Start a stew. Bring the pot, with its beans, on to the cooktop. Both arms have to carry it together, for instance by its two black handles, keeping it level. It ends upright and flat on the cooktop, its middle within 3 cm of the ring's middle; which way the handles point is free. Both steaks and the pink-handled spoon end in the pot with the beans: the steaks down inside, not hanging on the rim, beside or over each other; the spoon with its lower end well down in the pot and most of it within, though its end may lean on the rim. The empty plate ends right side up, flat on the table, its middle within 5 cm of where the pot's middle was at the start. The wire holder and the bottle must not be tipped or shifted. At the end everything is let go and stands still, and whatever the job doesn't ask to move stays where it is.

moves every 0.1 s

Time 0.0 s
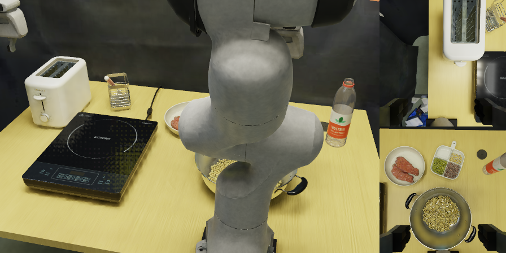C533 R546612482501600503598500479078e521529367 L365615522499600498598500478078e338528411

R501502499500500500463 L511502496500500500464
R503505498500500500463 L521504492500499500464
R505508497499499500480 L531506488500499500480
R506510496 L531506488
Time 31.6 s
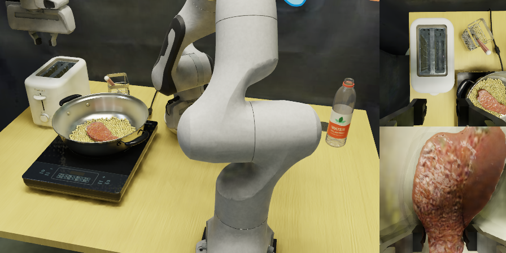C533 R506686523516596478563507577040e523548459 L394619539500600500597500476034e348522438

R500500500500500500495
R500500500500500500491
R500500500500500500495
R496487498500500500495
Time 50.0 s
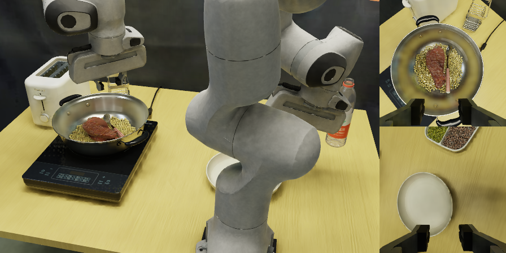C533 R569652466468595499595532503034e529522400 L449628488491599513583500556039e356522439

hold
hold
hold
hold
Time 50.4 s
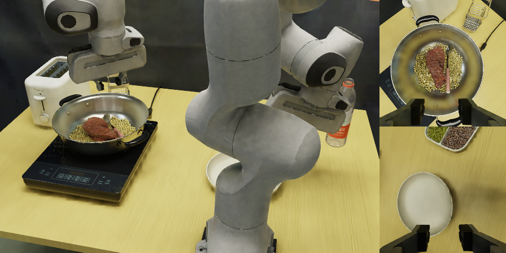C533 R569652466468595499595532503034e529522400 L449628488491599513583500556039e356522439

hold
hold
hold
hold
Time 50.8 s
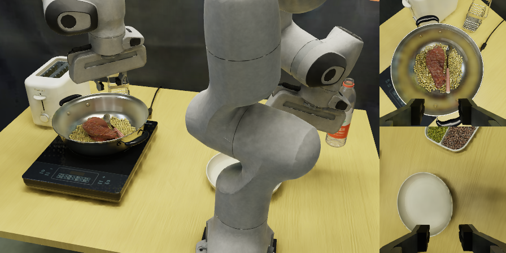C533 R569652466468595499595532503034e529522400 L449628488491599513583500556039e356522439

done
